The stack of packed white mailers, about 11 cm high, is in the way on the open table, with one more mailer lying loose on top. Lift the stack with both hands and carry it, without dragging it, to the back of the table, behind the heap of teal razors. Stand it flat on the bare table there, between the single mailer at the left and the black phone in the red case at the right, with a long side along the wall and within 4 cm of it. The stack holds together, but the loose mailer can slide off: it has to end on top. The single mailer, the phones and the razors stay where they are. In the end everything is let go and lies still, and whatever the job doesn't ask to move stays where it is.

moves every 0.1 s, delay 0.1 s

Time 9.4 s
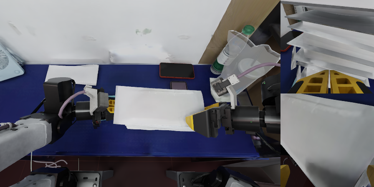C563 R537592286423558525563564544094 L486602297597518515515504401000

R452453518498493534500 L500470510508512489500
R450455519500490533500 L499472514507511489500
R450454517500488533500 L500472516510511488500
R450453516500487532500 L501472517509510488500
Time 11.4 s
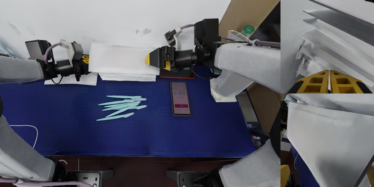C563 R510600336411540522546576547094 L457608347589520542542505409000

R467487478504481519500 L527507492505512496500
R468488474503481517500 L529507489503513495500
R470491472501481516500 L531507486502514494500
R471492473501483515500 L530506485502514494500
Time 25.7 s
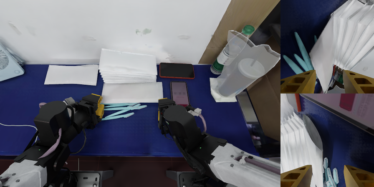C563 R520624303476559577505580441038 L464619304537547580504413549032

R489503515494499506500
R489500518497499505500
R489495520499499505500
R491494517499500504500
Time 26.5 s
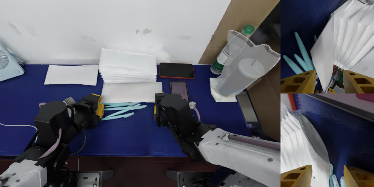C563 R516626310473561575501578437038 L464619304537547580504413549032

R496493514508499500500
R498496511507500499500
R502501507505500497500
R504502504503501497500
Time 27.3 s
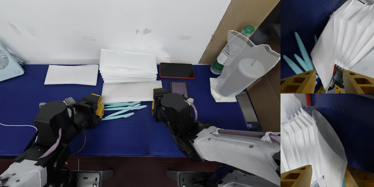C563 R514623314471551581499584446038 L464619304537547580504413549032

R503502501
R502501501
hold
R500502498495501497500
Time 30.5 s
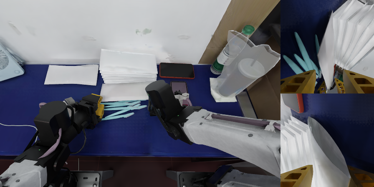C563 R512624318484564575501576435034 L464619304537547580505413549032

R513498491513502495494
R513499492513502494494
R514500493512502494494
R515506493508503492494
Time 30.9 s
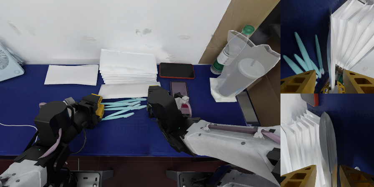C563 R511620318481549585497586449026 L464619304537547580505413549032

R516511492505503491494
R514510493502502492494
R514510493500502493494
R512510494499502493494
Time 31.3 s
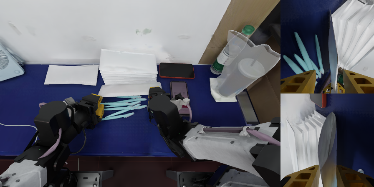C563 R512620317483543588498590456018 L464619304537547580505413549032

R512509494499501494494
R511509494499501494494
R509508495499501495495
R507507496499501496495
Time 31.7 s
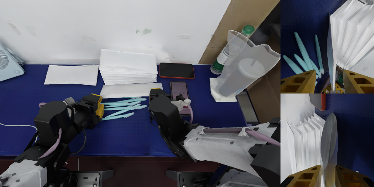C563 R513620317484543589500590456014 L464619304537547580505413549032

R506506497499501497495
R504505497499500498507
R503505498
R502504498
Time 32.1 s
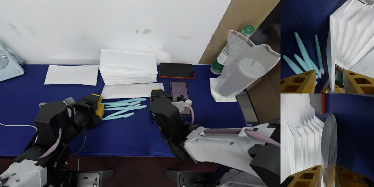C563 R515621316486543589501590457013 L464619304537547580505413549032

R501504499
R500503499
R500502500
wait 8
L505502505501497501500
L509505510501494502500
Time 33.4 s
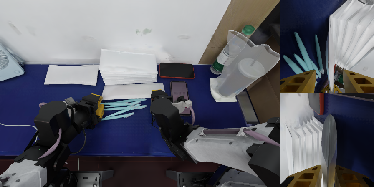C563 R515622316486544589502590456013 L464618304537546581505412547032

L505508508499493502500
L499510508498490502500
L499503511501489502500
L500505510500490502500
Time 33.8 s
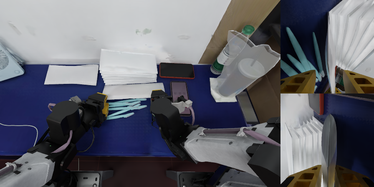C563 R515622316486544589502590456013 L468621306533546582507412547032

L499504511500490501500
L497499511501491500500
L499497511501493499500
L501497512501495499500
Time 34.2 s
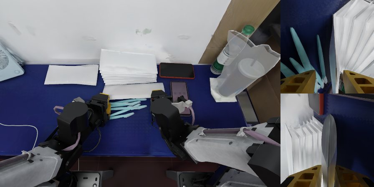C563 R515622316486544589502590456013 L469623307527547584507412547032

L503498513501496499500
L503497512501497498500
L503496509501497498495
L502494507501498498495
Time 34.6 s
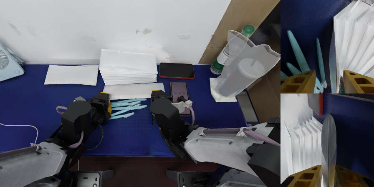C563 R515622316486544589502590456013 L469624309525547584506412547031

L502495507501498498494
L502495506500499498494
L502496505500499499494
L501496504500499499494
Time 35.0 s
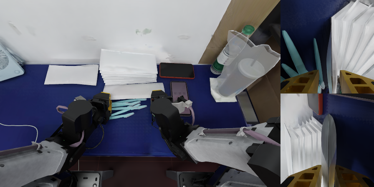C563 R515622316486544589502590456013 L469624310525547585505412547023

L501497503501499499494
L501498502501499499494
L500499501500500500494
L500500501500500500494
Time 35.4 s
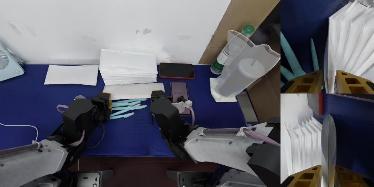C563 R515622316486544589502590456013 L469623311524546585504412547015

L500500500500500500495
L500500500500500500495
L500500500500500500495
L500500500500500500507
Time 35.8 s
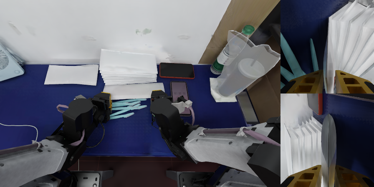C563 R515622316486544589502590456013 L470623311524546585504412547013

hold
hold
hold
R500496498498500500500 L500496498498500500500
R499493496496500500500 L500493496496500500500
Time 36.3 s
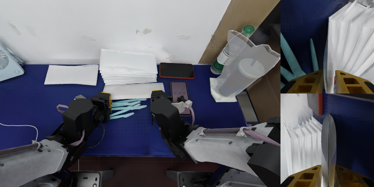C563 R515622316486544589502589455013 L470623311524547585504412547013

R499485494494500501500 L500486494494500500500
R499480493493501501500 L500481492494500500500
R498471493496501502500 L499471493496501501500
R497463496499501503500 L498462496
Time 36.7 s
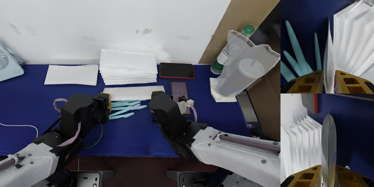C563 R515620312486555583503584445013 L469620307523557579504418557013

R497454499503502503500 L498451500503501502500
R496447502505503504500 L499445502505501502500
R496444505507503504500 L498440505507501503500
R495442507509503505500 L497438508509501504500
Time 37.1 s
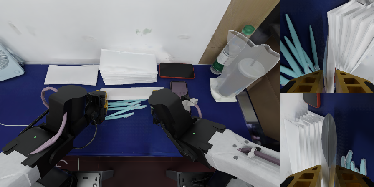C563 R514611309484559579500580440013 L468609304522562575507422562013

R494440511514504506500 L496433512514502505500
R493438513518505507500 L496431515518503506500
R493451518519505506500 L496445520519504505500
R494463522519505505500 L496459524519504504500
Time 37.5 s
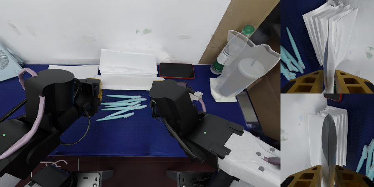C563 R512597312482550585493585448013 L467593307519556581514417554013

R495478530516504503500 L497478531516504503500
R498491536513504501500 L499491537512505502500
R500499529508502499500 L502500529507505501500
R500503528507501498500 L503507527505505500500
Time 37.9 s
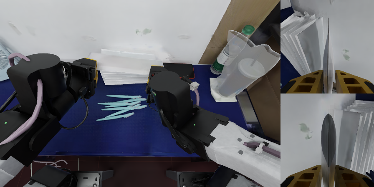C563 R510591322484534593485592464013 L465585319519541589519409537013

R500499530508500497500 L503506527506504499500
R500501523506499497500 L503508521504504499500
R500503520505499496500 L503512516502503499500
R499500519506498496500 L502509514504502498500
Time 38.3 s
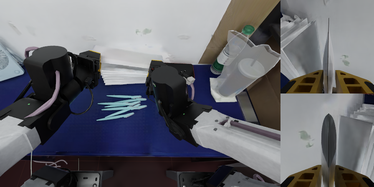C563 R511594330486528595483594470013 L466587329521536591521408532013

R500503519505499496500 L503512514503502498500
R498501512503498496500 L501510507
R498499510503498496500 L501508505
R498497511504498496500 L501506505502501499500
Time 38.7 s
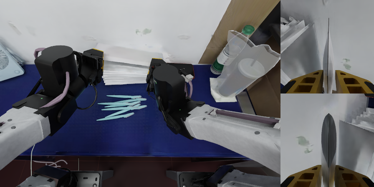C563 R512597335487526596483594472013 L466590333522534592521407529013

R498498512504498496500 L501507506502501499500
R498498511504498496500 L501508505
R497496508504498496500 L500505502
R497496508504498496500 L500505502502501498500
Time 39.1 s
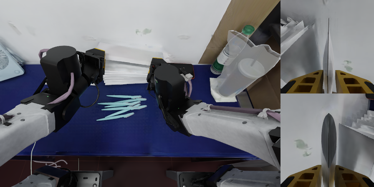C563 R512599337487525596482595473013 L467592336522533592521406528013

R498496509504499496500 L500505503502501498500
R499498509503499496500 L501507503
R498497507502499497500 L500505500
R497494505503498497500 L499502499
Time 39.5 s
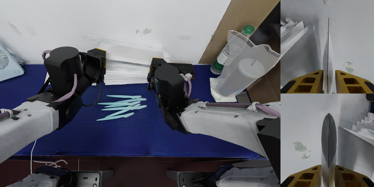C563 R513600339487524596483595474013 L468593337522532592521406527013

R496492505503498497500 L499501498
R496492505503498497500 L499501498
R496492505503499497500 L499501498
R496492505503499497500 L499501498
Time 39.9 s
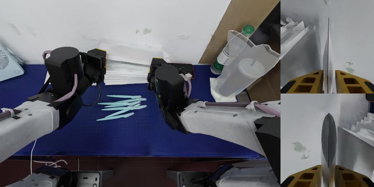C563 R513600339487523596483595474013 L467594337522531592521406527013

R498493504502499497500 L500501498
R500494503502500498500 L502501498
R499495502 L502501498
R500496501 L503502498
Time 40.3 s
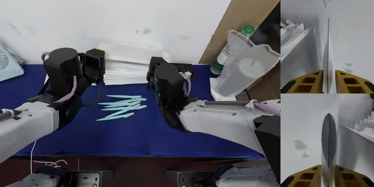C563 R512599340486523596485596475013 L467593338522530593519405526013

R500497501 L503502498
R500497501 L503502498
R500497501 L502501498
R501498501 L502501498
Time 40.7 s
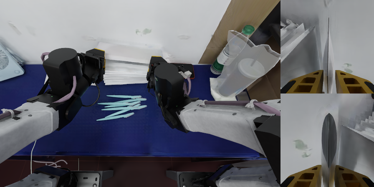C563 R512599340486522596486596476013 L466593337522530593519405526013

R501498501 L501501499
R501498501
R501498501
R501498501
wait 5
R497501501499500500500 L499503500499501501500
R495504502497499500500 L496506501497501501500
R494505501496499500500 L494507501496500501500
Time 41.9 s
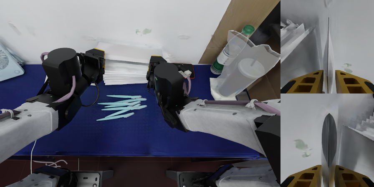C563 R511599340486523596487596475013 L466594337522531593519405527013

R494506500496500501500 L494507501496500501500
R496503500497501502500 L496504502497500501500
R497502500498501502500 L497501502
R498498502495501503514 L498497504496499501514
